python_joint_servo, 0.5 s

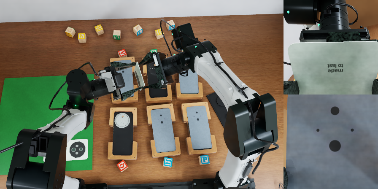R joints 17 111 88 -47 -58 94, 361 12 198, -8 87 -49, -93 -24 -29, 73. L joints -11 94 38 56 64 17, 344 32 235, 28 -96 0, -92 -26 -29, 73. Camera 17 32 916, 36 -2 -93, -4 -100 0
right.servo_j([0.296, 1.939, 1.531, -0.813, -1.020, 1.638])
right.gripper.move(0.073)
left.servo_j([-0.189, 1.643, 0.669, 0.975, 1.115, 0.304])
left.gripper.move(0.073)

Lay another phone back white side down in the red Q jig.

right.servo_j([0.283, 1.937, 1.530, -0.810, -0.990, 1.625])
right.gripper.move(0.062)
left.servo_j([-0.151, 1.620, 0.651, 0.952, 1.145, 0.295])
left.gripper.move(0.100)
